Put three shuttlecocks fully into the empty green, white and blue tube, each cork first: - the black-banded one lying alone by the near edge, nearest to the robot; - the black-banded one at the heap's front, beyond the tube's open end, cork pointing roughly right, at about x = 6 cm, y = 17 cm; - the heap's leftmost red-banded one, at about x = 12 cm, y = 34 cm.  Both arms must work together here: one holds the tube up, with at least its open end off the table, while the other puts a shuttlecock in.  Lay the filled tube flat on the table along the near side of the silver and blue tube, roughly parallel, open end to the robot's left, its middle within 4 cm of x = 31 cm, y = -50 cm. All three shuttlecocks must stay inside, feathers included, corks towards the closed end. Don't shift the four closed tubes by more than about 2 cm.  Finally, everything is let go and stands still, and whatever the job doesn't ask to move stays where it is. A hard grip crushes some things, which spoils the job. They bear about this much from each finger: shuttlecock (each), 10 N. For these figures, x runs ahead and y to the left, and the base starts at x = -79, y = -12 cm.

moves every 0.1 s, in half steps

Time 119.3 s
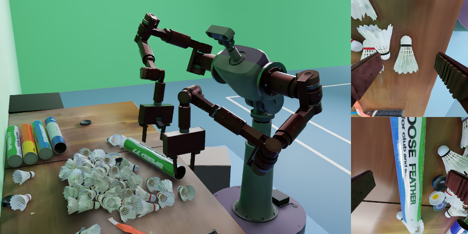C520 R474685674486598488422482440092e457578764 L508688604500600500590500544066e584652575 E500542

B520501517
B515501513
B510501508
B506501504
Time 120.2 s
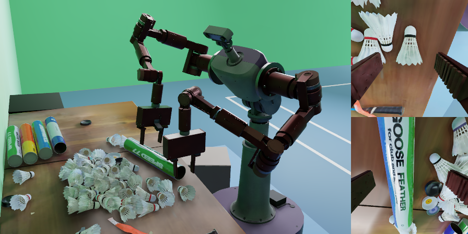C520 R472686668486598488425482437089e453579756 L509688599500600500588500547061e585653572 E500542

R505524506501498498490 L499526502499502502485
R506550509 L500552503502504501495
R506574509 L500574503502504501500
R505574506 L502574501
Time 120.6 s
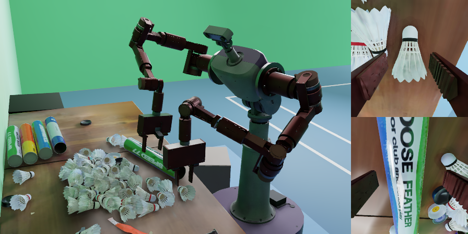C520 R473697669487598488425482437083e451584754 L508700599499600501589501545051e589658572 E500542

R502562501 L502562501500502500500
R500544500 L502546501
R502532501 L502532501
R502516501 L500516500
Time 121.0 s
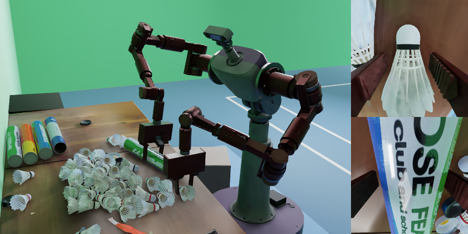C520 R473706670487598489425483436083e451588752 L508708600498600501590501544051e591662573 E500542

R500504500 L500504500
hold
hold
hold
R500500500498500499476 L501500498500500500484
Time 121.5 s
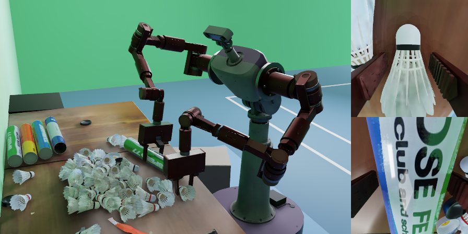C520 R473706670487599489425483436083e451589752 L508709600498600501590501544051e591662573 E500542

R500500500498500499476 L500500500500500500484
R498500499500500500491 L500500500500500500494
R500500500500500500493
R502500501500500500493
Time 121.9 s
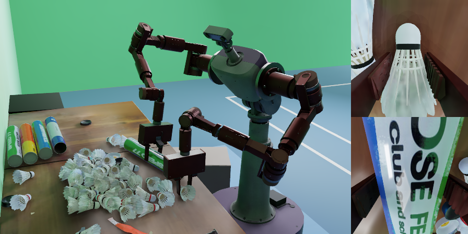C520 R473706669487598488425482436065e451589752 L508709600498600501590501544038e591662573 E500542

R500500500500500500494
R500486500500500500504 L500484500500500500507
R500470500 L500470500
R500444500 L500436500
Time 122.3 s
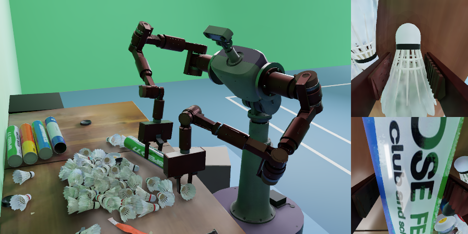C520 R473702669487598488425482436065e451586754 L509705599499600500590501544038e590660573 E500542

R498420499 L500404500
R491400506495508497500 L489386502498504503500
R482384515490514493500 L478376507496508509500
R461404534483528483500 L447386519492518521500
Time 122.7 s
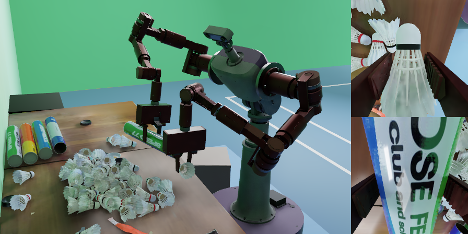C520 R471681671491598484420483443065e450578765 L506681600494600498592506540038e584650572 E500542

R447432548475542473500 L420402529487528532500e457460516
R440446553472546470500 L410410534485532536500e460468518
R439450555471546472500 L406414536485534536500
R438452556474546471500 L407414534483534537500
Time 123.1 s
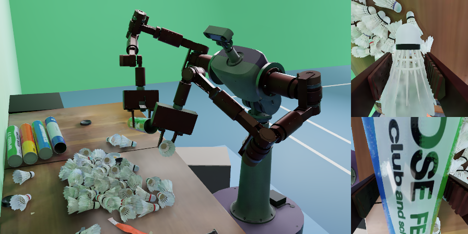C520 R460671681502595468404492471065e443578793 L489664606470595493593531518038e577642574 E500542

R440452558474546471500 L407412535485532538500
R447456551476540475500 L407414535486532537500
R449460545477536477500 L407414535485534536500
R465474532484526484500 L407414537485534538500
